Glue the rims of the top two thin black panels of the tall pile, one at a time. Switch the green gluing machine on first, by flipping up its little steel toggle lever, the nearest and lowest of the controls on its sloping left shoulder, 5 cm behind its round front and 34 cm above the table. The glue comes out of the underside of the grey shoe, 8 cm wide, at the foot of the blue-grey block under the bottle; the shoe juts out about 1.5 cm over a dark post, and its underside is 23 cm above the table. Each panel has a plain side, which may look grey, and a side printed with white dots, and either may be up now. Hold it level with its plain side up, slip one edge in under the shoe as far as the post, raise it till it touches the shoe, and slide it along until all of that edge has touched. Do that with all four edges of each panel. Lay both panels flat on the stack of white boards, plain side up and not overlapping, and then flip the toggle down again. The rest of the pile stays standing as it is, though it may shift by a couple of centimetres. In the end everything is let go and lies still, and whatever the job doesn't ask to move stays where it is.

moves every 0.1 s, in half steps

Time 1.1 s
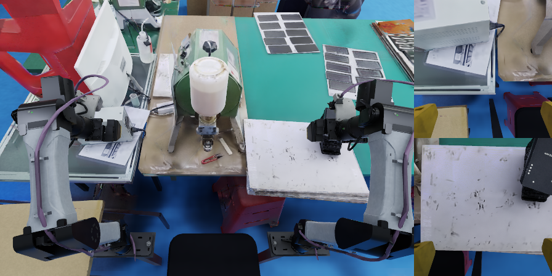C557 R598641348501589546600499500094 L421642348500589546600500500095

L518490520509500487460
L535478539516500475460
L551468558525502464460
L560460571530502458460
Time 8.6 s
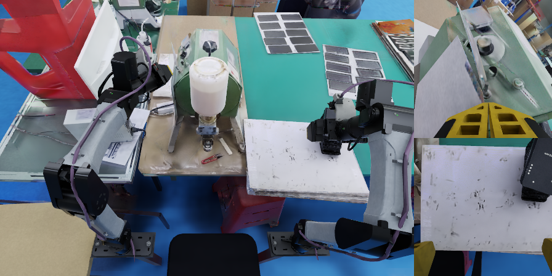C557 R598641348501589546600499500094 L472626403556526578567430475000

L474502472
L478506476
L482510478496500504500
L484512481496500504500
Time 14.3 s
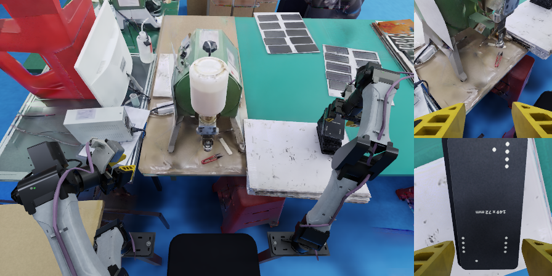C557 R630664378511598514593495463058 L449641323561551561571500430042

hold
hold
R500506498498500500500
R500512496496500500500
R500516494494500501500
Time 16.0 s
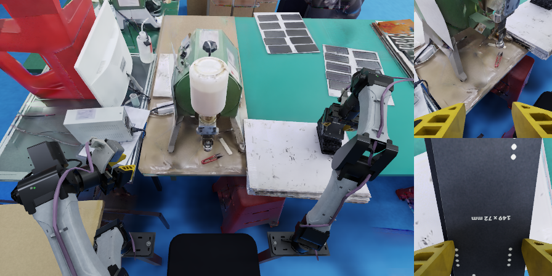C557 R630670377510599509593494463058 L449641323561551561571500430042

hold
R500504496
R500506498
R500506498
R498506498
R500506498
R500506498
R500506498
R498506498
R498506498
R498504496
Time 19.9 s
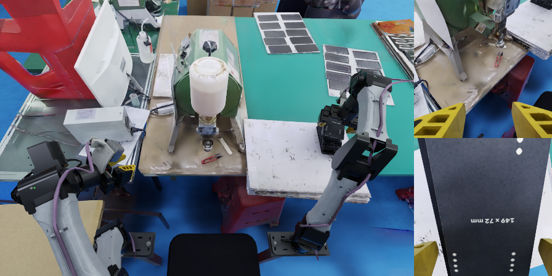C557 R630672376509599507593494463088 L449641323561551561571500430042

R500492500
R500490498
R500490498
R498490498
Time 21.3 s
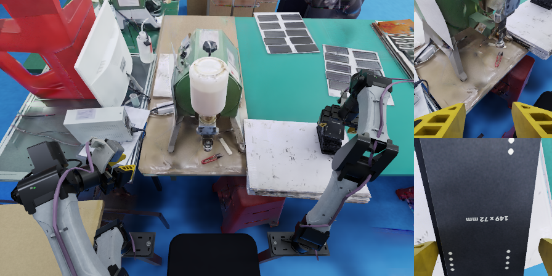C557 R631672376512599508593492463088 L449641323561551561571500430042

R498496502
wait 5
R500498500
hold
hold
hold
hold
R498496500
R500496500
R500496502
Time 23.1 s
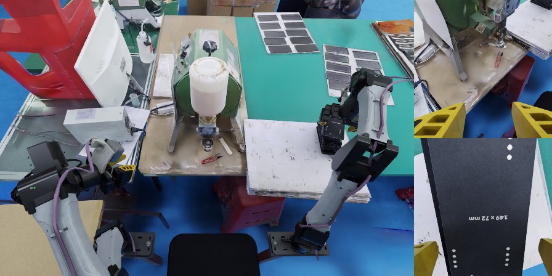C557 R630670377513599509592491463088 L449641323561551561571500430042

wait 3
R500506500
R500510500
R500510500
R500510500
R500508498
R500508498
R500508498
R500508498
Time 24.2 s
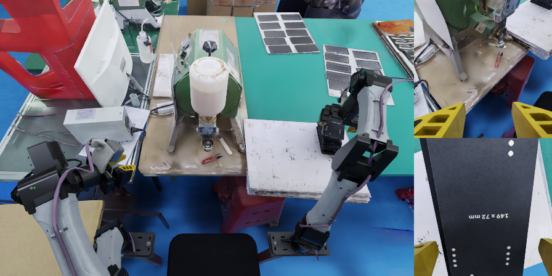C557 R630671376513599508592491463088 L449641323561551561571500430042

R500506500
hold
hold
hold
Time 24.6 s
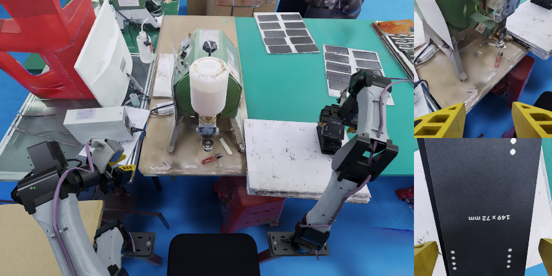C557 R630671376512599508592491463088 L449641323561551561571500430042

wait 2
R500496500
R500494498
R500494498
R500494500
R500494500
R500494500
R500494502
R500494502
R500496500
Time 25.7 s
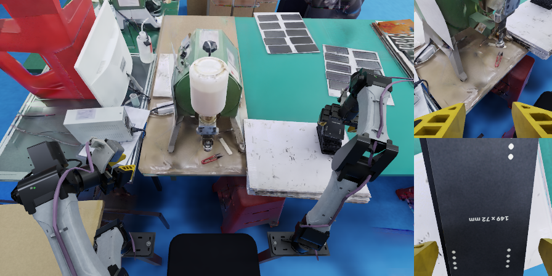C557 R630671377513599509592491463088 L449641323561551561571500430042

hold
R498502498
hold
hold
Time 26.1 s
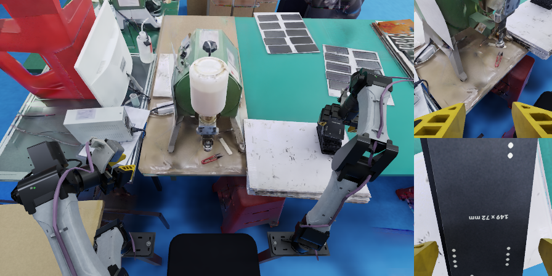C557 R630670376513599509592491463088 L449641323561551561571500430042

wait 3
R500504500
R500506500
R500506500
R500506500
R500506500
R500506500
R500506498
R500506498
hold
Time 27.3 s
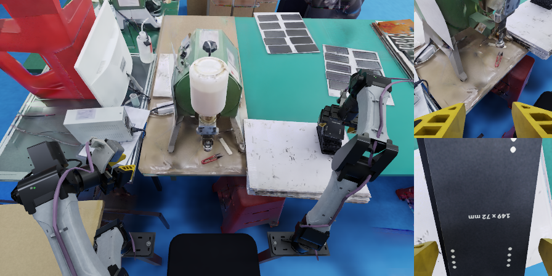C557 R630671376512599508592491463088 L449641323561551561571500430042

hold
R502496502
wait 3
R500494500
R500492500
R500492500
R500492500
R500492502
R502492502
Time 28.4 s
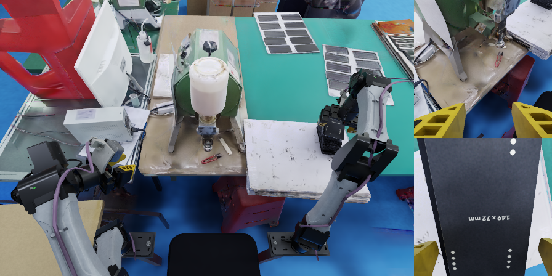C557 R630671376513599509592491463088 L449641323561551561571500430042

R500494502
hold
hold
hold
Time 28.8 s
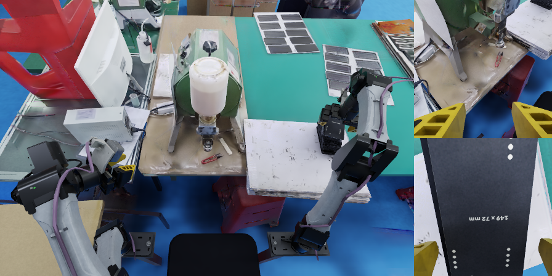C557 R630670377513599509592491463088 L449641323561551561571500430042

hold
R500504500
R500504500
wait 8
R500504498
R500504498
hold
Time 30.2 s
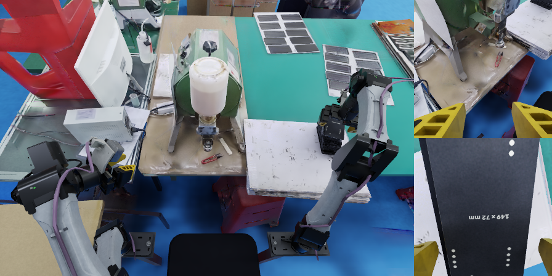C557 R630671376513599509592491463088 L449641323561551561571500430042

hold
hold
R500500500500500500475
R500500500500500500475
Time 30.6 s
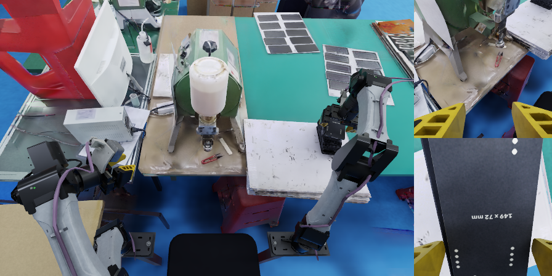C557 R630671376512599508592492463073 L449641323561551561571500430042

R500500500500500500487
R500500500500500500494
R500500500500500500494
R500500500500500500494
R500500500500500500504
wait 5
R500492500
R500482500
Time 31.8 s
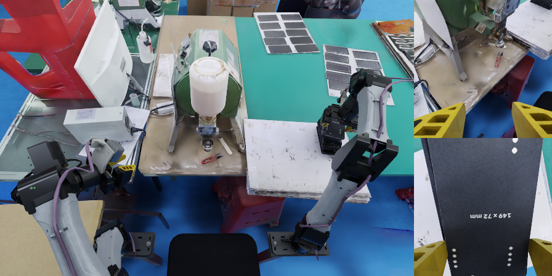C557 R630671376512599508592492463070 L449641323561551561571500430042

R498470498504500498500
R496460496508500497500
R493456487512500495500
R489440483519500492500
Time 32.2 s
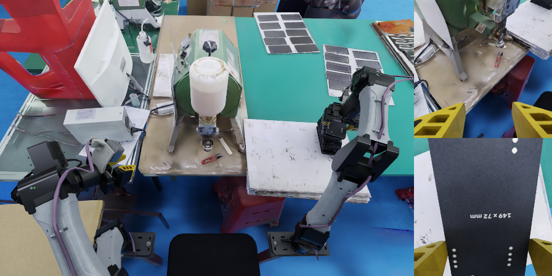C557 R630667375513599511592492463070 L449641323561551561571500430042

R491444485519500494500
R494458498515500493500
R499482508508502497500
R501498510
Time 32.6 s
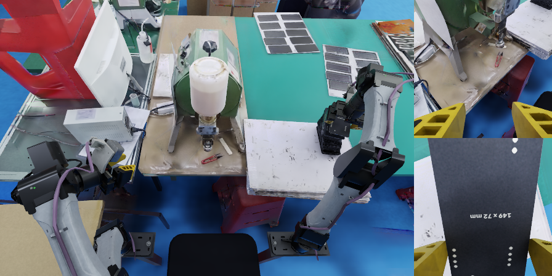C557 R629661373516597516592492462070 L449641323561551561571500430042

R501498508
R501498508
R501498508
R501500508
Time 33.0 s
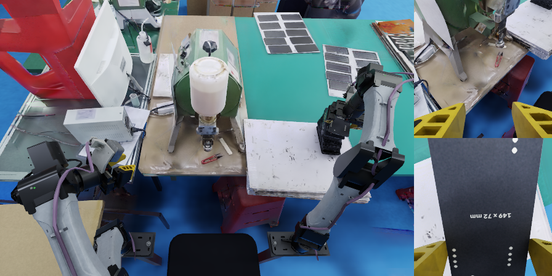C557 R628661373516597517592492462070 L449641323561551561571500430042

R501500506
R504500504
hold
hold
hold
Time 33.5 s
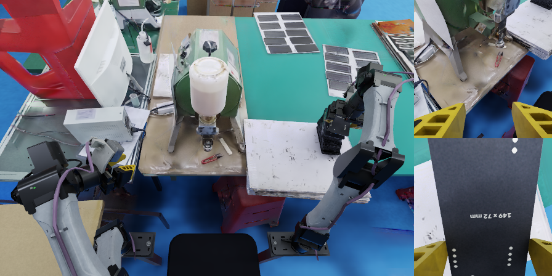C557 R628661374516597518592492461070 L449641323561551561571500430042

hold
hold
hold
hold
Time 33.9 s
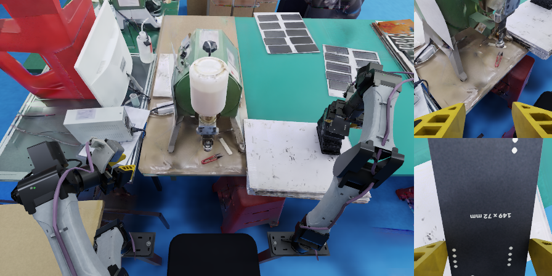C557 R629661374516597517592492461070 L449641323561551561571500430042

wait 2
R480498476502484502500 L514502497489496491500
R460498455504468502500 L529506494475494482500
R458496454504468504500 L526504496477492484500
R448476452512460503500 L524504498473486484500
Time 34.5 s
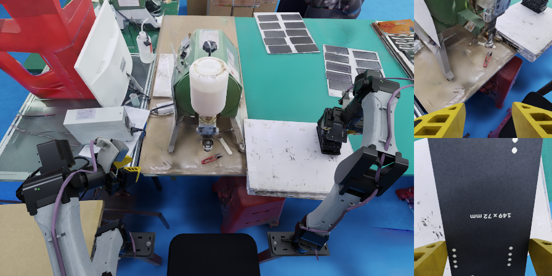C557 R625663368513598516595492470070 L453642321565552555570488430042

R442474455518454503500 L524504502469482481500
R447486459512460505500 L520504502475484484500
R441486457511456507500 L520502506473480482500
R438488455511452507500 L524502506471478482500
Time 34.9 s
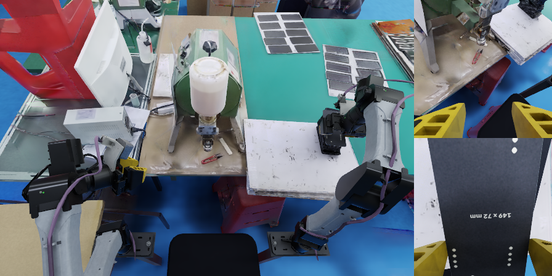C557 R619661361508597523599495487070 L458644320568554550571471436042

R443496457507458507500 L520500506477484484500
R438490453509454507500 L519498508475480482500
R434490448511450509500 L521498510472478480500
R442496453507458509500 L521498508479484484500
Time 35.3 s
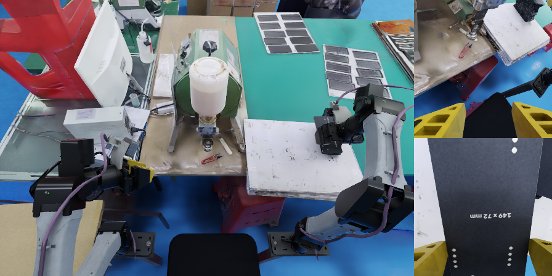C557 R611660354502596527600497506070 L463645318571556543570454445042

R438494449507454509500 L523496508477482482500
R431496442507450511500 L525494510476480480500
R438502447503458510500 L521494510481482484500
R433498442505454510500 L525494510479482482500
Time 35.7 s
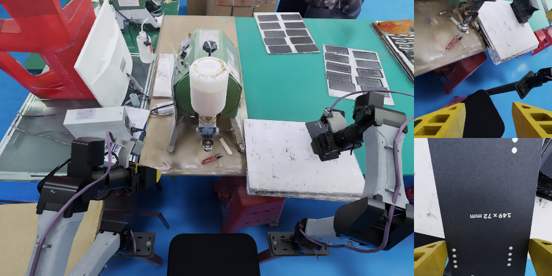C557 R605659347495595530597498524070 L468646318573556539568441457042

R425500438505450510500 L529492510476480480500
R434504444503458510500 L523492510481484482500
R429502442503454512500 L525490512480480480500
R423502441503450512500 L531492513476480478500
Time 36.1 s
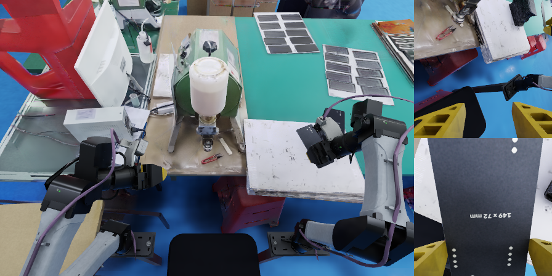C557 R597659341487594531591498542070 L472647317576555534564429470042

R432506450499458512500 L525490510483484483500
R424504448501456512500 L529488512482482480500
R418506447501452514500 L533486513478480476500
R404510442501444514500 L543490510472480472500
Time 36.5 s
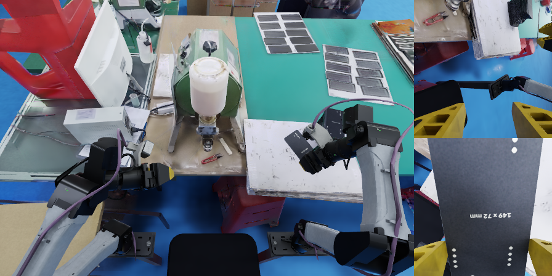C557 R587659335479593529579499561070 L478649315579553529559421485042

R399508441501442514500 L545488510468478469500
R396508445501442514500 L545484512468476469500
R396508449501444516500 L545482514471476467500
R427508460499460514500 L531478517482480474500
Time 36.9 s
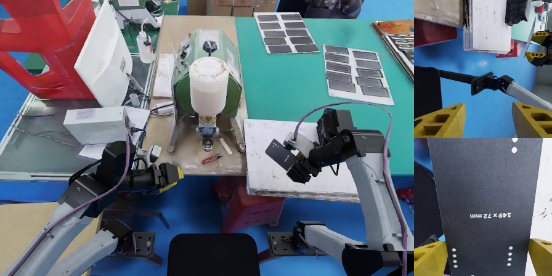C557 R572660329468592522558500581070 L485651314583550524550414506042

R428508468499462514500 L530480521488482479500
R422508471501460512500 L534480523492484481500
R430508474501464512500 L531484519497488486500
R426508478499464512500 L530490525501490488500
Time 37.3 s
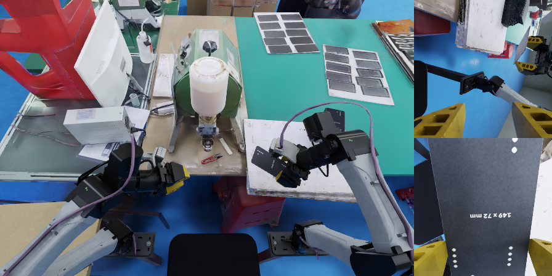C557 R562660327462591517541500591070 L489652314585547524544412516042

R421510481499464512500 L532492529507490491500
R431510484499468512500 L526490526509492493500
R427510484499466512500 L518484524509494493500
R423510484499464512500 L508478521511492493500
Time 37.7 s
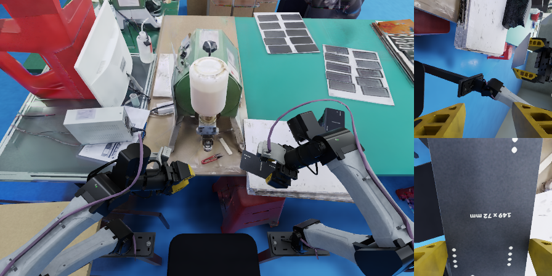C557 R552661326458590511524500597070 L492654316585547524544412518042

R431510484497468512500 L505478516511494493500
R425508484497464512500 L503478514510494495500
R421502483499462514500 L503480512510496495500
R431498484501464512500 L501482508508496495500
